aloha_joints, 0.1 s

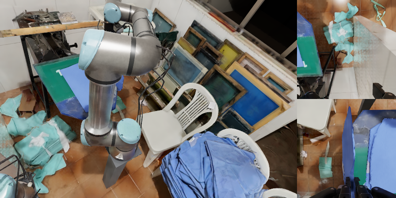R joints 60 -83 93 -100 -90 -35, 534 -398 269, 0 0 -100, -10 100 0, 9. L joints 43 -125 110 -94 -69 -45, 377 180 422, 46 3 -89, -3 100 2, 87. Camera -252 43 937, 40 -51 -76, -53 -80 26
[0.752, -2.186, 1.927, -1.637, -1.212, -0.777, 1.00, 1.056, -1.446, 1.623, -1.746, -1.570, -0.609, 0.11]

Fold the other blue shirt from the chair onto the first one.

[0.752, -2.186, 1.927, -1.637, -1.212, -0.777, 1.00, 1.214, -1.511, 1.720, -1.779, -1.569, -0.452, 0.00]
